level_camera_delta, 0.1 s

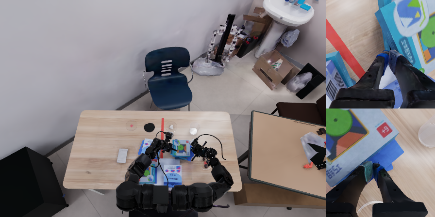R 196 1294 430, -46 77 43, 65 -4 76, 0. L 53 1297 435, 42 89 16, 83 -30 -47, 0. Camera 1370, 0 86 50, 100 0 0

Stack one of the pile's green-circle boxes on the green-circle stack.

R480477495500497505500 L513478493500502497500
